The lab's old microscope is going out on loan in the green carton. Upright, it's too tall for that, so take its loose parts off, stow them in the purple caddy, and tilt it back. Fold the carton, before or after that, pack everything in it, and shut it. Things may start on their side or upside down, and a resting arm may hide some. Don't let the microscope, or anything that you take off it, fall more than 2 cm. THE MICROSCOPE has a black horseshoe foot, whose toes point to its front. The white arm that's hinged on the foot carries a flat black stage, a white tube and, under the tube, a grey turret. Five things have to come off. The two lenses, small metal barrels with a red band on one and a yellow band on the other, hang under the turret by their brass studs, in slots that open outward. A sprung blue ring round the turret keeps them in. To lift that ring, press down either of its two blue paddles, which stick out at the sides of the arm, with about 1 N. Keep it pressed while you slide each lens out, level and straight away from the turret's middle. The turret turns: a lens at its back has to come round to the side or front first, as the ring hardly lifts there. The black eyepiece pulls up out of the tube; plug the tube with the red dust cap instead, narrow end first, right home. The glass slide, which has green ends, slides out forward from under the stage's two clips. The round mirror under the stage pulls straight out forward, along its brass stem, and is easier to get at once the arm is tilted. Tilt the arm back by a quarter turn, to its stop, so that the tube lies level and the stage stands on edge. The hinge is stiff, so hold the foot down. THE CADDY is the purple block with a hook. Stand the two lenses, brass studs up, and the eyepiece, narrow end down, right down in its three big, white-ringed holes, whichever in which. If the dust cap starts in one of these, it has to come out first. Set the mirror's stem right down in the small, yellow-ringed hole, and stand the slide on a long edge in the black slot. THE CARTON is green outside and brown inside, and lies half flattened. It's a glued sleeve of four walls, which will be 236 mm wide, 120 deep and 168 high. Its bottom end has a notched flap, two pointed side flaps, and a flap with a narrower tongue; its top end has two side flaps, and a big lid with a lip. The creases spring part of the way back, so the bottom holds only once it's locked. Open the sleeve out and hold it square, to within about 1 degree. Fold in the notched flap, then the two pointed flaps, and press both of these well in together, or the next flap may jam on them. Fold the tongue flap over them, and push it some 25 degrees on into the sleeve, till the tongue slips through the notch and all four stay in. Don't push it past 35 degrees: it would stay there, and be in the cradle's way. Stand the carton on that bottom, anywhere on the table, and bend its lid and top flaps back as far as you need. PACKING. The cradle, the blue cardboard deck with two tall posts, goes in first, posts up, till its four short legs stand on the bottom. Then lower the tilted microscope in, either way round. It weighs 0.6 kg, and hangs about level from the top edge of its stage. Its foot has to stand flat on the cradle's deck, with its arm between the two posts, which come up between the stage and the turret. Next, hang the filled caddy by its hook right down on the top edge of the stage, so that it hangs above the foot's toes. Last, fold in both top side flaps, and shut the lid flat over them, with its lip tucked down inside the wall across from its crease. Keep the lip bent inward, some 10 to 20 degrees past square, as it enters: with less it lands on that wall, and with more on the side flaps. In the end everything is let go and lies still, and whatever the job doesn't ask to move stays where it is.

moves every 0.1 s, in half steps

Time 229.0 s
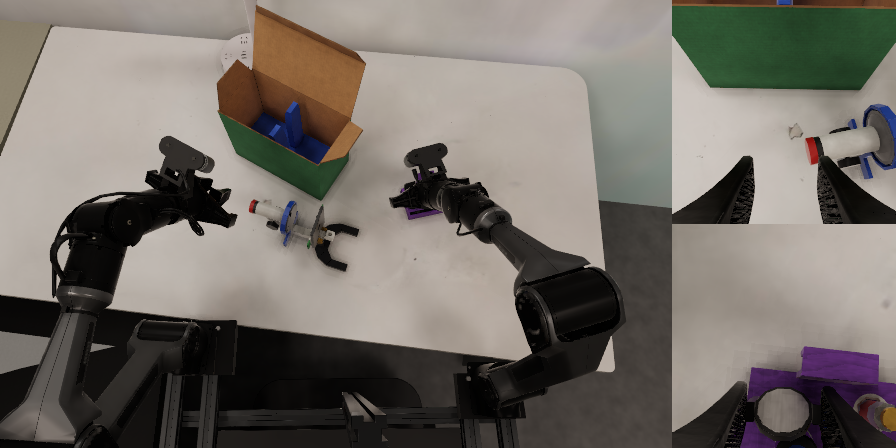C570 R543708342481586547596506528038 L451669324531574560587503451032

R499506494
R499506494
R499506494
R499506494
R499506494
R500506496
R500504496
R500504498
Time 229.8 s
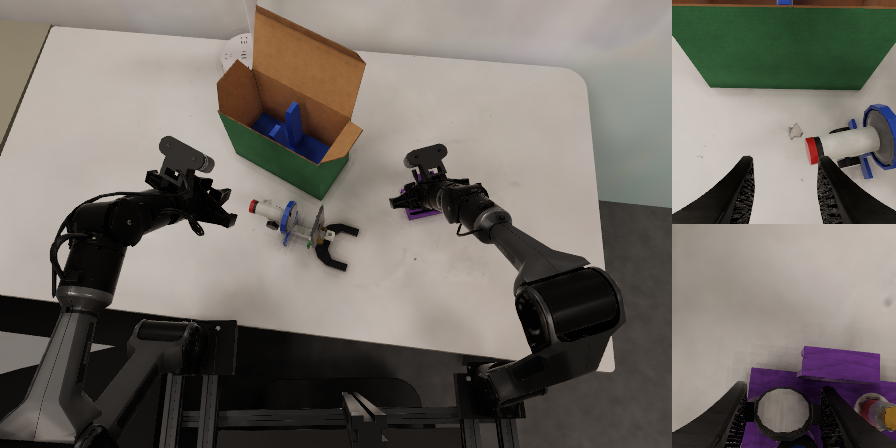C570 R543709342481586547596506529038 L451669324531574560587503451032

R500504498
R500504498
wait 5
R500500498500502500514
R500500498500502500509
R501470494498502500507
R501436492
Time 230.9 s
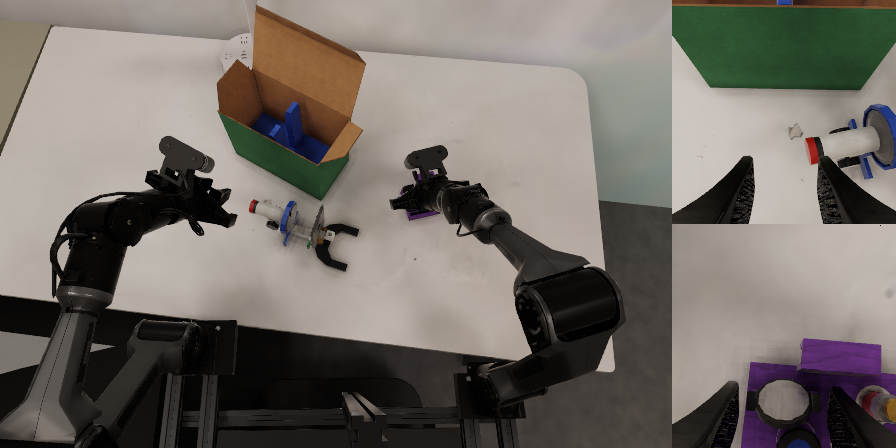C570 R543708340481587545596507527047 L451669324531574560587503451032

R484414484500490498540
R467402480502482496540
R446424470499470494538
R431446460499462492518
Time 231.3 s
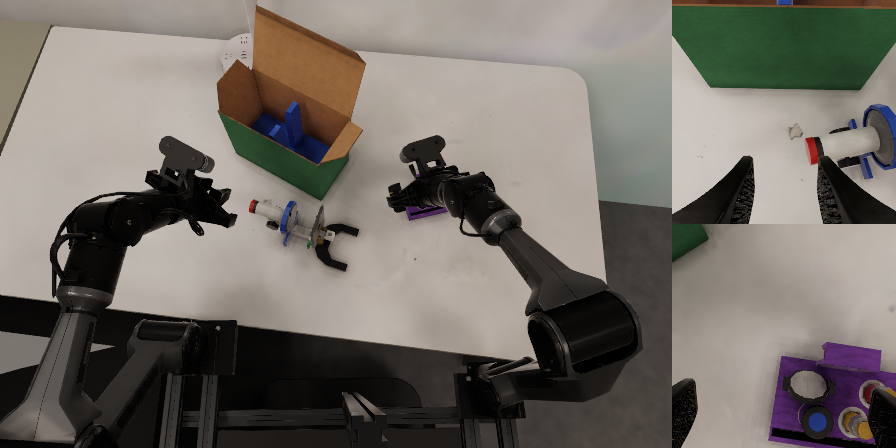C570 R538696337478588541593506536096 L451669324531574560587503451032

R448466470499468494506
R446468466500468496500
R439464463500464498500
R450466470502472498500
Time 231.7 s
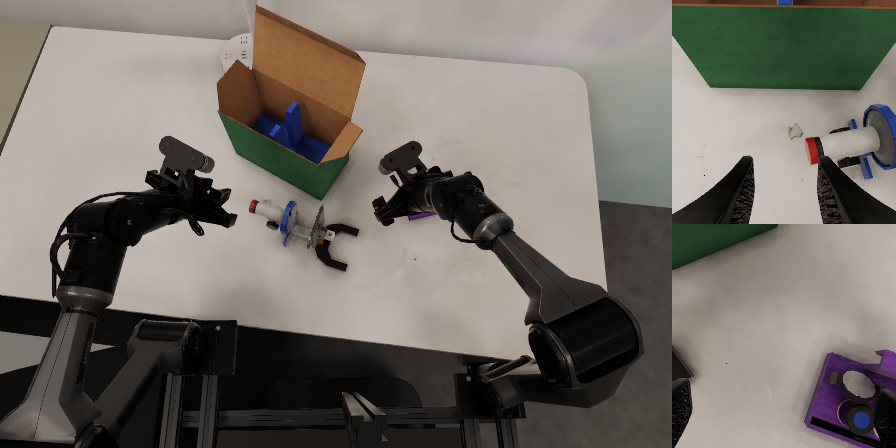C570 R530694330474590534584504553099 L451669324531574560587503451032

R447464464502468498500
R442462456500466498500
R454466465500472500500
R449464460500468500500
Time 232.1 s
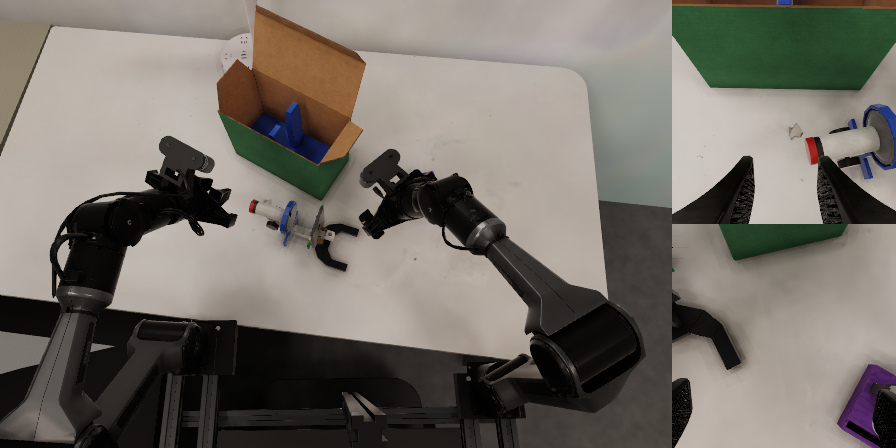C570 R523691324470591528574504567099 L451669324531574560587503451032

R446462452500464500500
R457466463502472500500
R451468459502468500500
R440468457502464502500
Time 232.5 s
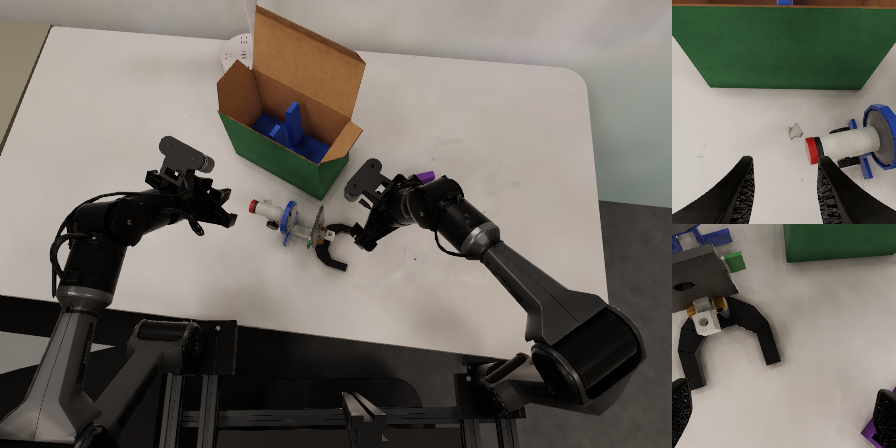C570 R517688317467592521562504579099 L451669324531574560587503451032

R424474467500460502500
R415482480500462502500
R422492491500468500500
R435502496500476500500
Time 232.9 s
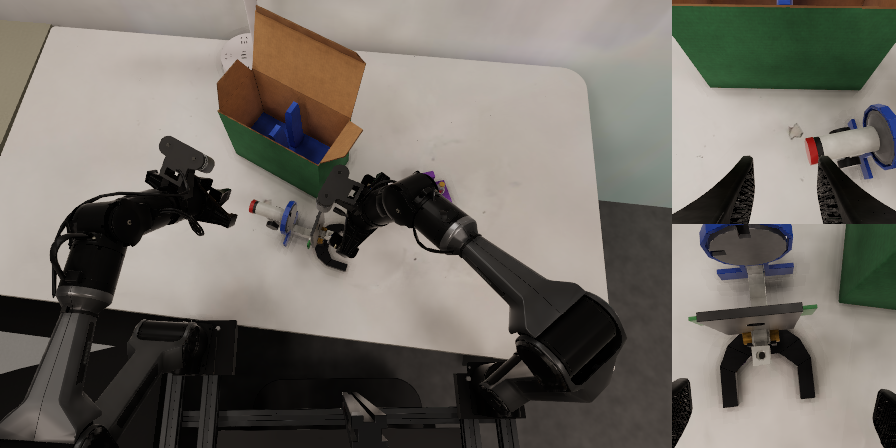C570 R505686315463592514545505589099 L451669324531574560587503451032

R447506498500482500500
R456504501500486500500
R462502502500488500500
R468500500500490502500
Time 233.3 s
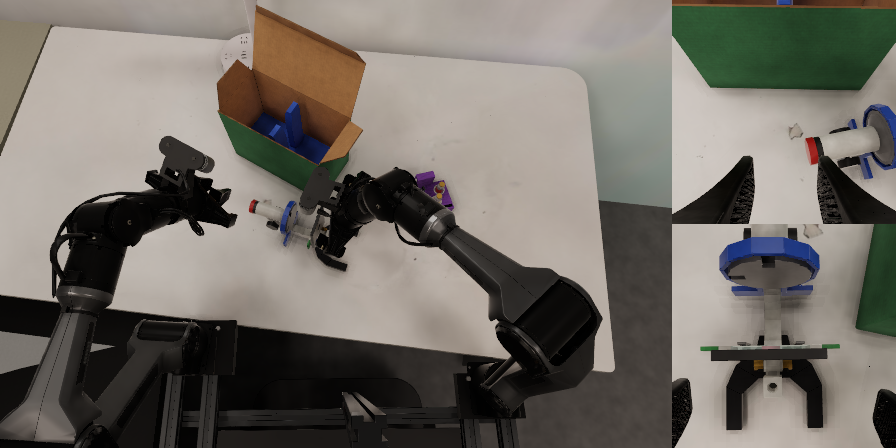C570 R499689315463592511538505592099 L451669324531574560587503451032

R472498499500492502500
R476496499500494502500
R476496501500494502500
R476496501500494502500
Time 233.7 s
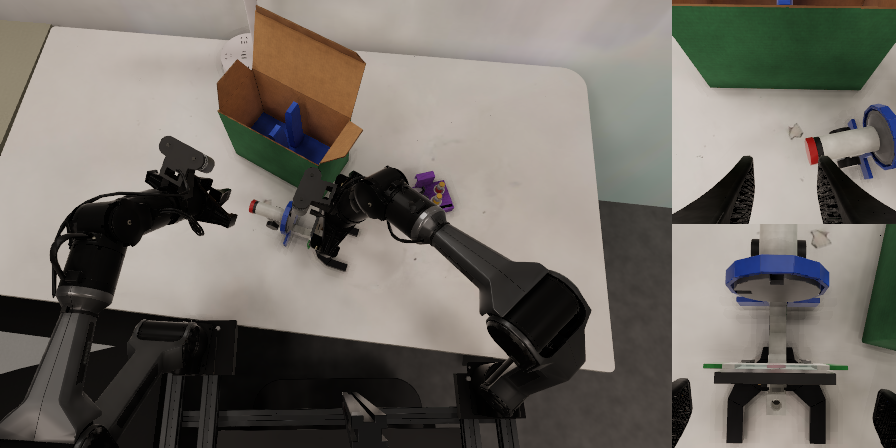C570 R496690316462592509536505593099 L451669324531574560587503451032

R478496499500494502500
R484494498
R488492497
R492490497
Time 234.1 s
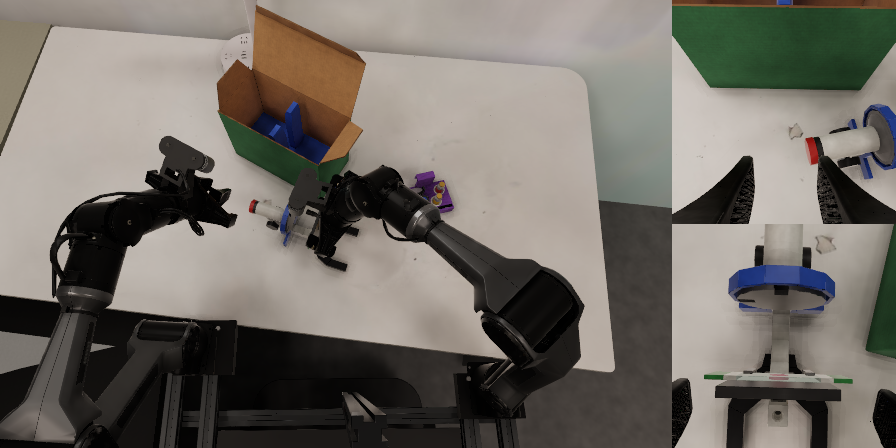C570 R495691316462592508534505594099 L451669324531574560587503451032

R492490497
R492490499
R494490499
R494490497
R494490497
R494490497
R494490497
R494490497
R494490497
R494492499
R496494500
R498496500
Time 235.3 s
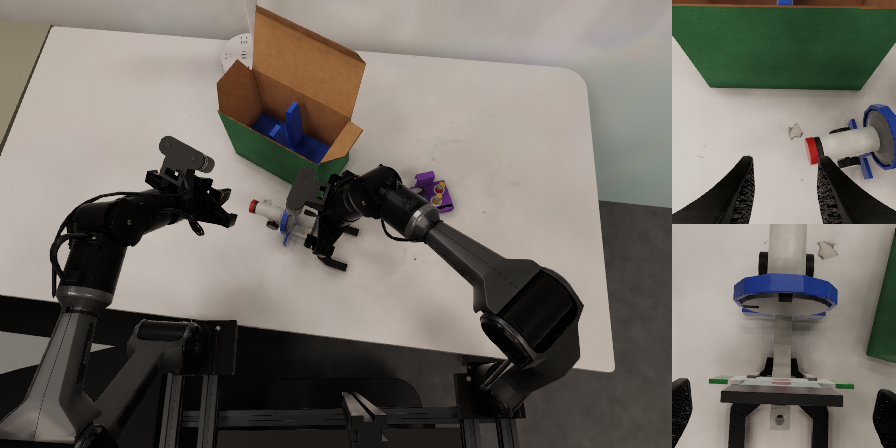C570 R494690315461592508533505594099 L451669324531574560587503451032

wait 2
R496510500
R492520501
R492526503
R493530505502498500500
R495528505
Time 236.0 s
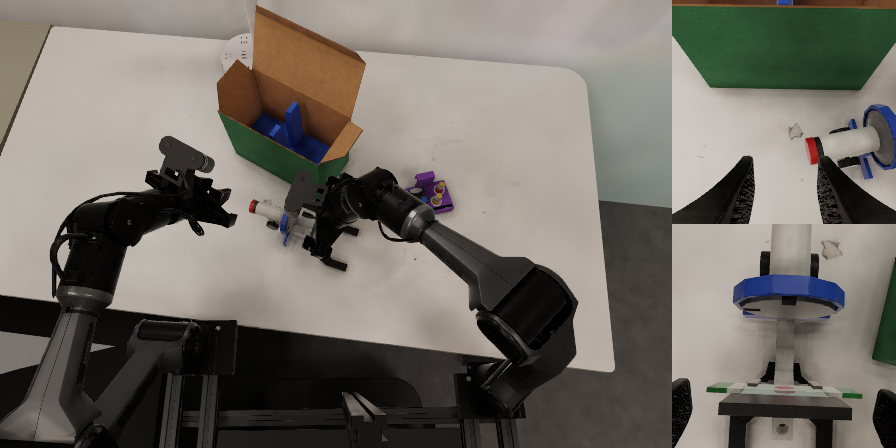C570 R493693315461592508532506594099 L451669324531574560587503451032

R495526505
R494524503
R494522503
R496522502
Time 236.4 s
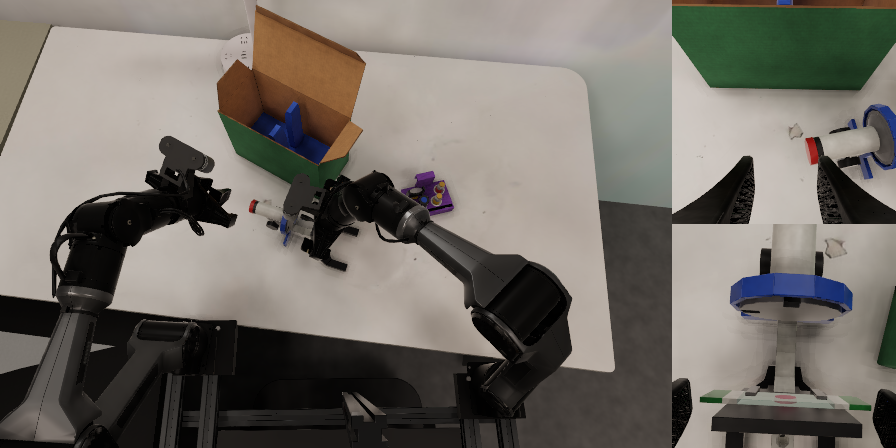C570 R492696316461592508532505595099 L451669324531574560587503451032

R498518504
R498512504
R500508504
R500506502
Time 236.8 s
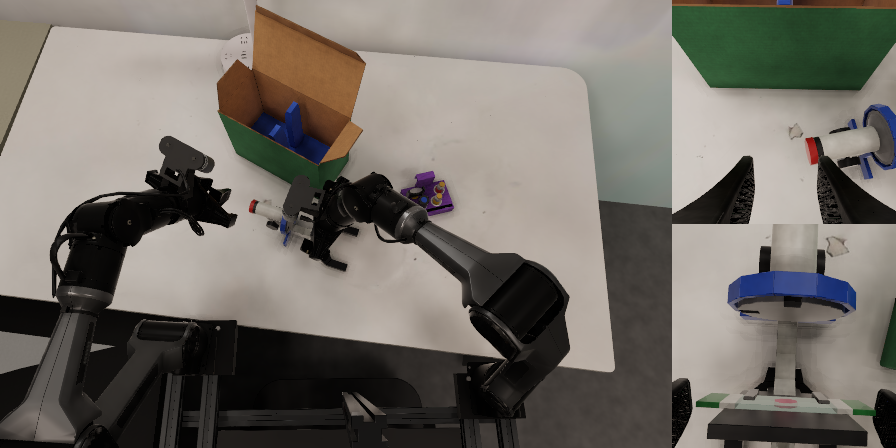C570 R492697316462592508532506595099 L451669324531574560587503451032

R500506502502500502460
R500506504502500502460
R500506502502500502460
R502506502500500500460
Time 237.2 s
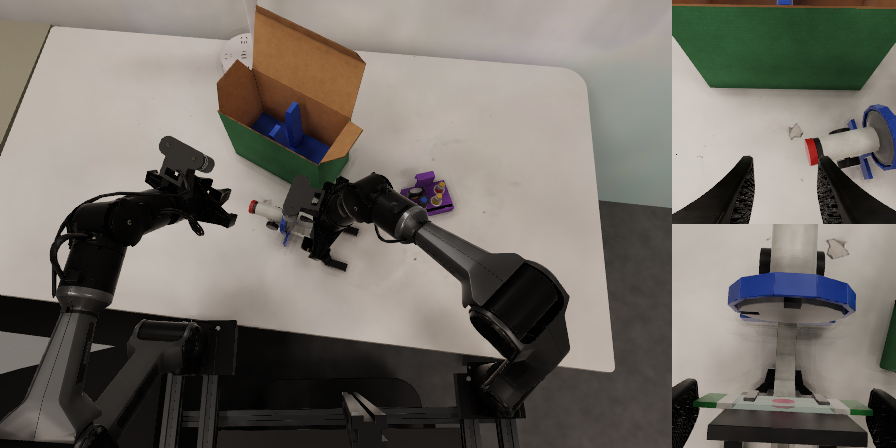C570 R491697316461592508531505595091 L451669324531574560587503451032

R502506502500502500460
R502506502
R502506502
R502506502
R502506502
R502506502
R502506502
R502506502
R500506502
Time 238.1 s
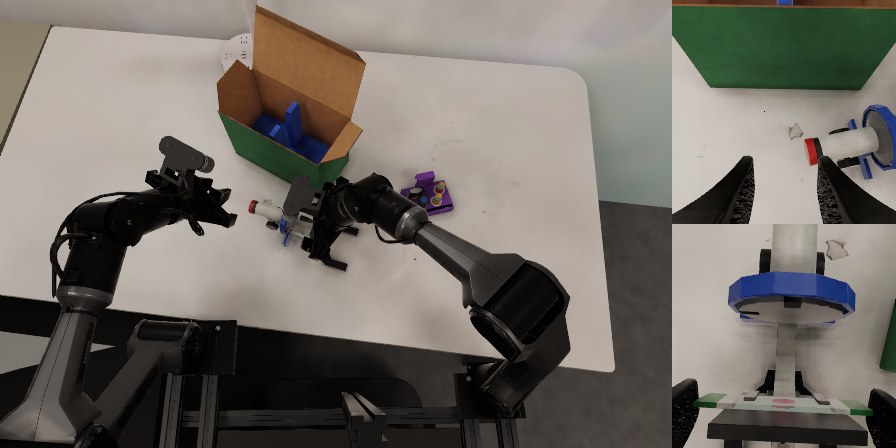C570 R491697316461592508532505595091 L451669324531574560587503451032

R500492500
R502480500
R502470500
R502460500
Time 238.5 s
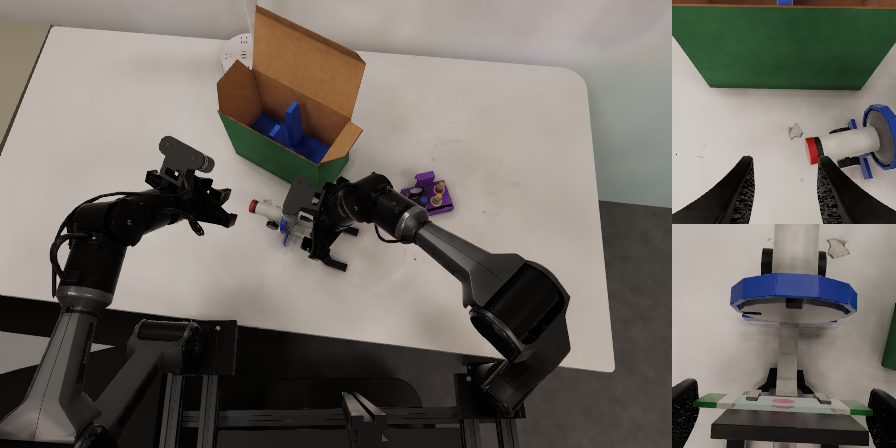C570 R491696315461592507532506594091 L451669324531574560587503451032

R504438500
R506422499
R522408499502504500490
R540402501500512500490
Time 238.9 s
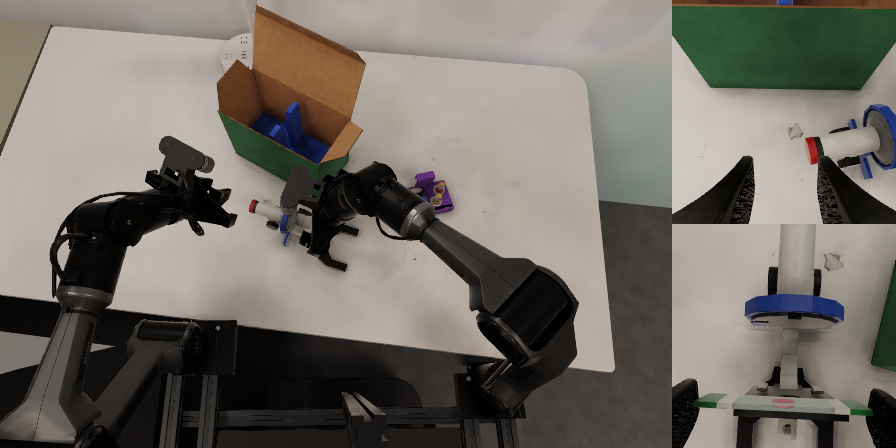C570 R492686315460591507533507594091 L451669324531574560587503451032

R566430512498524498490
R587460522496534496490
R575482523498530496490
R572502528498530496490
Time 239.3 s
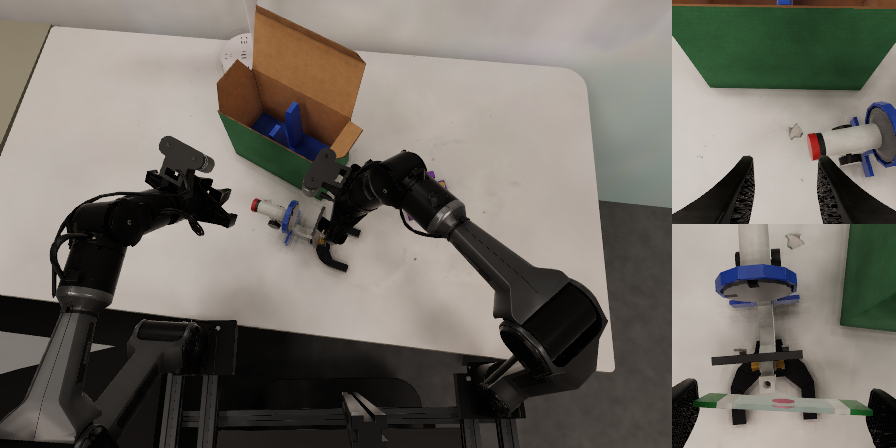C570 R502680318462592511547509588091 L451669324531574560587503451032

R571514536500532496490
R567514542504532498490
R572514546506534497490
R574514546506536499490
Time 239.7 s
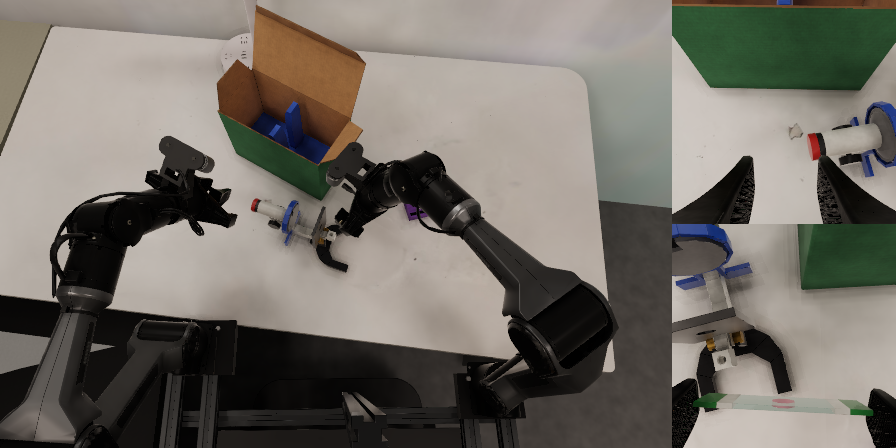C570 R512685323467593516563509577091 L451669324531574560587503451032

R571514542506534499490
R575514539506534499490
R579514537506534499490
R576512533506532499490
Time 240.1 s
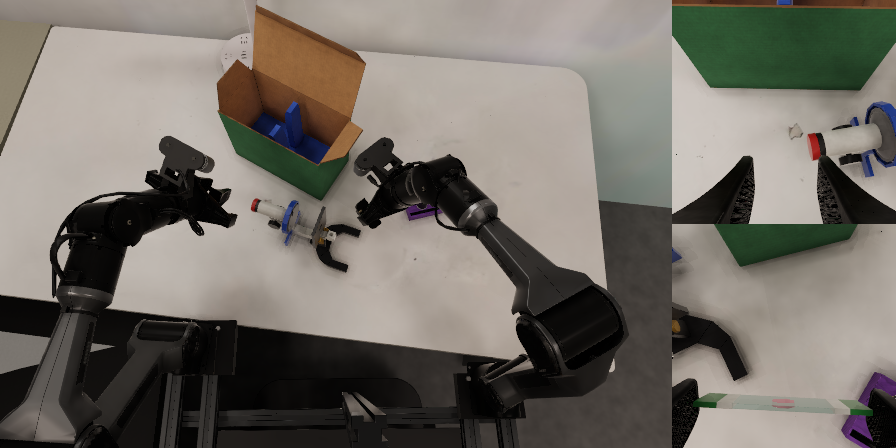C570 R523690328471593522576509564091 L451669324531574560587503451032

R580512531506534499490
R582514527508534499490
R579514525508532499490
R581514521508532499490
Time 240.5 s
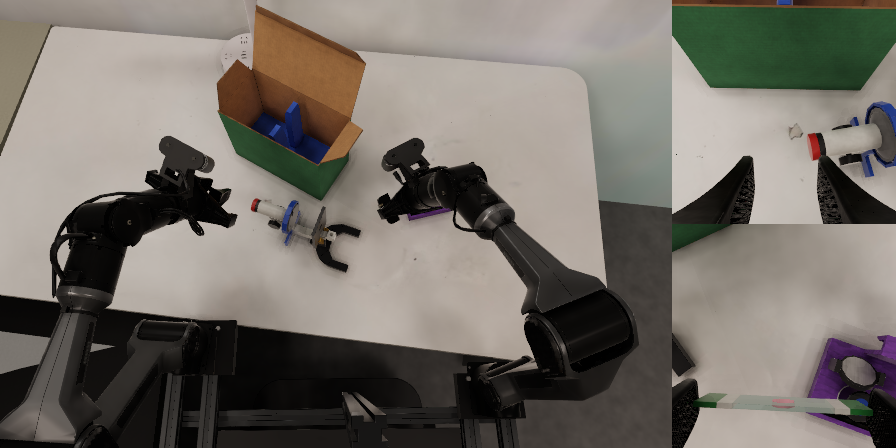C570 R535695331476593528587508548091 L451669324531574560587503451032

R584514516506534499490
R582510514506532499490
R572514512506528499490
R557516509508522499490
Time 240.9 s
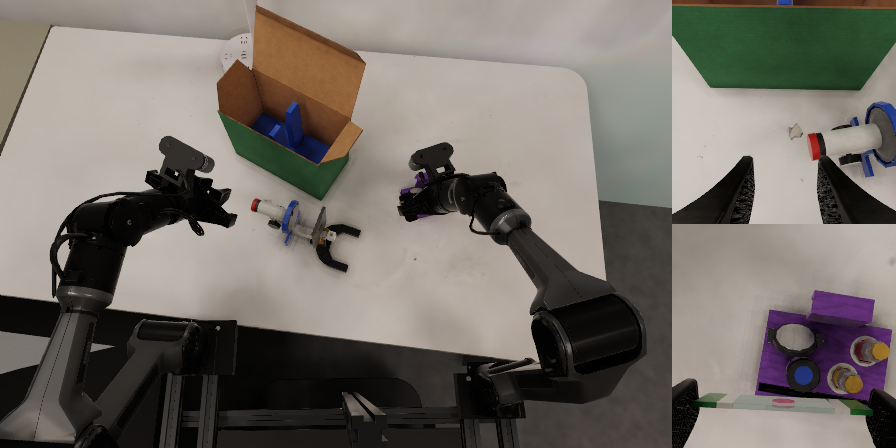C570 R546700332482593532594507533091 L451669324531574560587503451032

R547516508508518499490
R539512507506514499490
R525502509506510497490
R515504508504504498490
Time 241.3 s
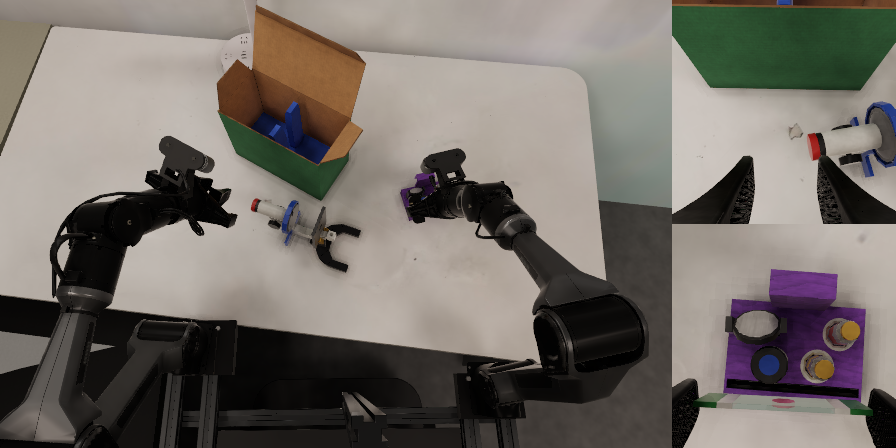C570 R551704332484592535597507525091 L451669324531574560587503451032

R509508507
R507512505
R507514505
R505514505
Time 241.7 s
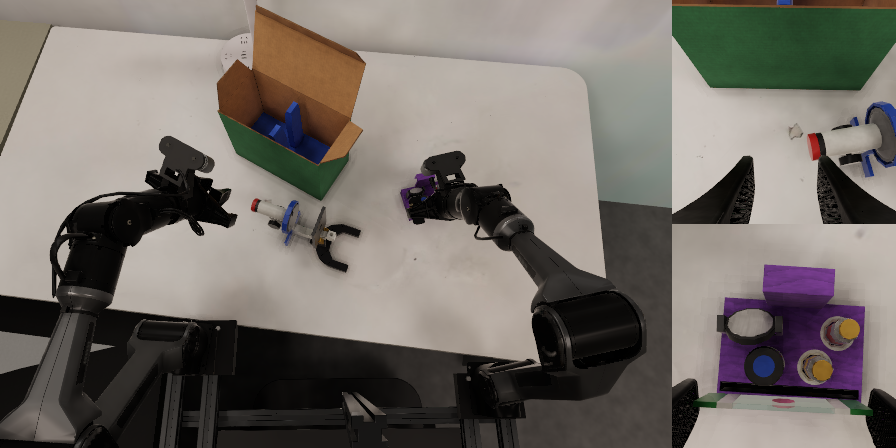C570 R551706332485592535597506525091 L451669324531574560587503451032

R505514505
R505512505
R505506505
R505500505
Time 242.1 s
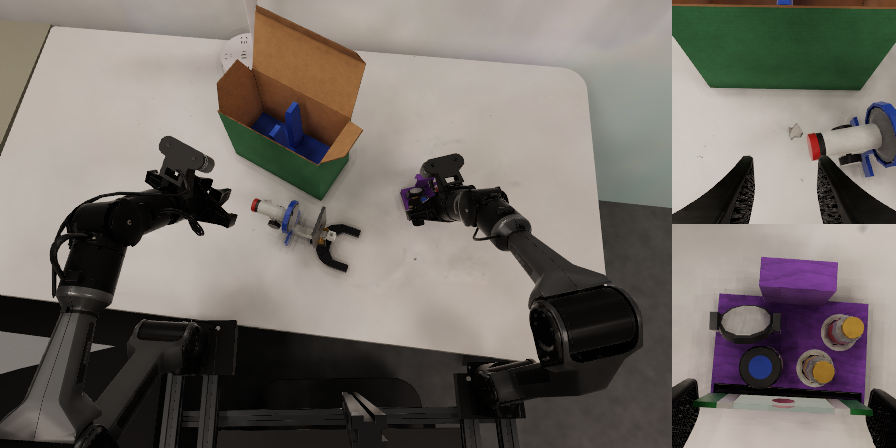C570 R551708332485592536597506525091 L451669324531574560587503451032

R503498506
R504498504
R504498504
R504496504
R505496505
R503496506
R503496506
R503496506
R503496506
R503496506
R503496506
R503496506
R502496504
R502496504
R500496504
R500496504
R500496502
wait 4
R502502502502502500490
R502508502502504500490
R502510502
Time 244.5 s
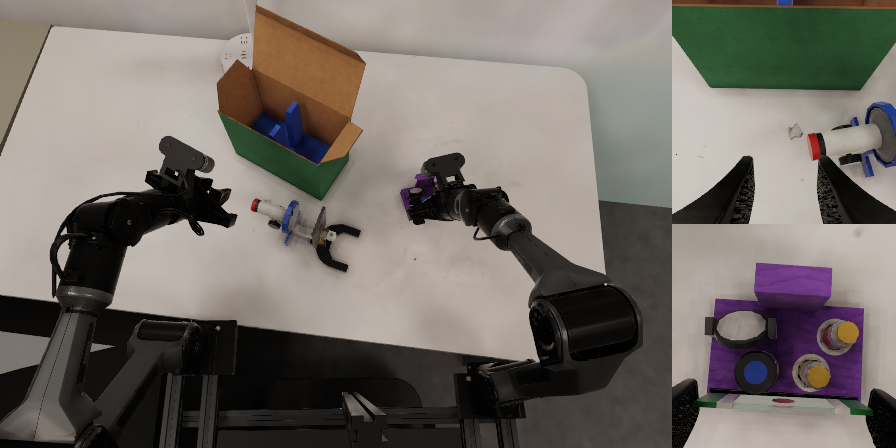C570 R552708334485592537597506524091 L451669324531574560587503451032

R502512498
R502514496
R501516494
R501518494
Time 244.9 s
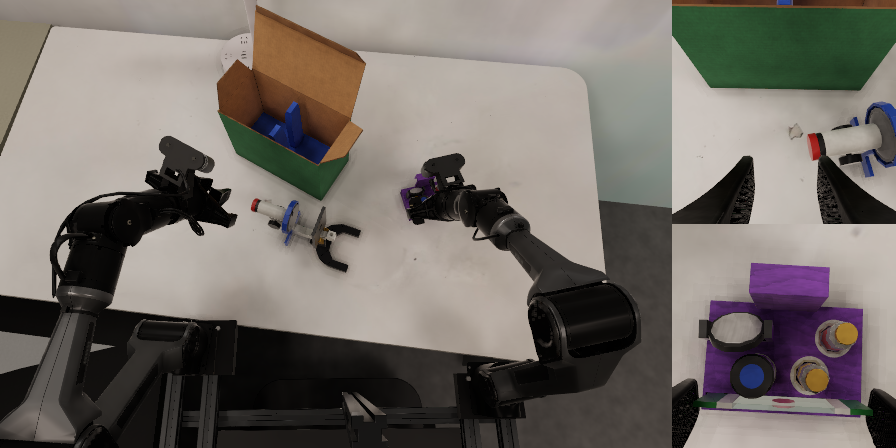C570 R552709334486592537597505524091 L451669324531574560587503451032

R499520494
R500522496
R500524496
R499522494
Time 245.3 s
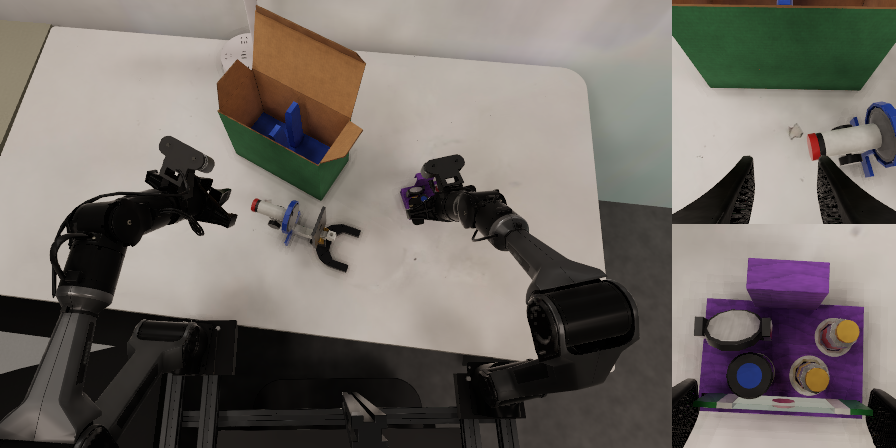C570 R552710334486591539597505523091 L451669324531574560587503451032

R499522492
R499522490
R501522488
R500522486
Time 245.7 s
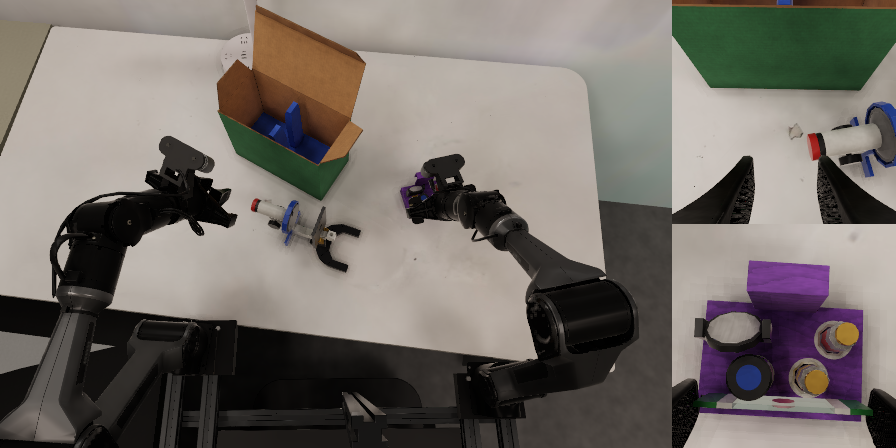C570 R552710335486591540597505523091 L451669324531574560587503451032

R500524486
R500522486
R500522486
R500524486
R500510486
R501496488
R499488488494502499490
R499478488494502501490
R499486492
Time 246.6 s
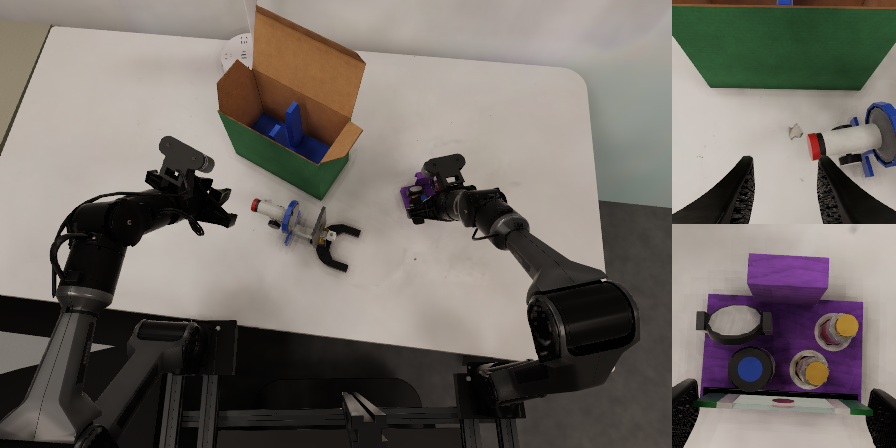C570 R552709334486592537597506522091 L451669324531574560587503451032

R498496496
R498502496
hold
hold
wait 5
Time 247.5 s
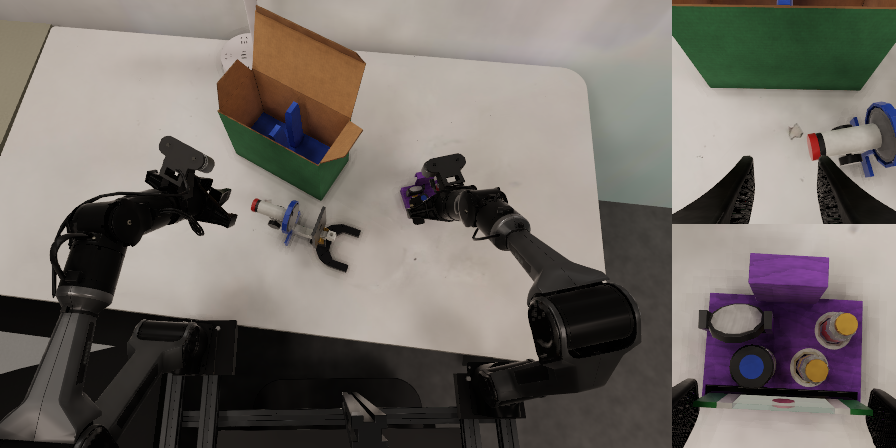C570 R552709334486592537597506522091 L451669324531574560587503451032

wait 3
R500502500
R500504500
R500506502
R500508502
